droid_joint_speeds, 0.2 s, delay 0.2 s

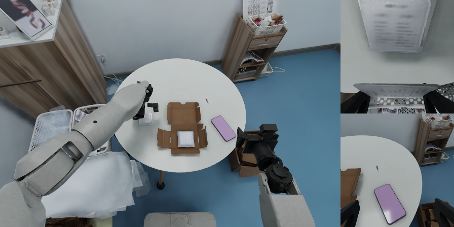R joints 30 -3 -4 125 -4 -26 0, 450 -256 234, 93 -3 -36, -3 -100 0, 89. L joints 41 29 -60 -67 -54 36 85, 632 246 72, 1 34 -94, -100 -4 -2, 62. Torso joints -135. Base. Camera 165 60 834, 52 0 -85, -1 -100 0

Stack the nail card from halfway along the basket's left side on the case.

[0.00, 0.00, 0.00, 0.00, 0.00, 0.00, 0.00, 0.01, 0.03, -0.13, -0.05, 0.20, -0.04, 0.01, -0.01, 0.77, 0.000, 0.000, 0.000, 0.00]
